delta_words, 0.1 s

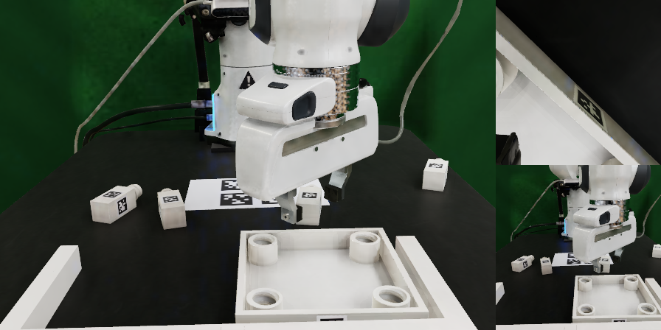R 67 217 521, 0 100 3, 72 -2 69, 61. Camera 283, -1 31 95, 100 3 0

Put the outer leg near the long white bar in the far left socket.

R right 26 up 11 away 26 tipaway 6 cw 13 tipleft 2 close 2
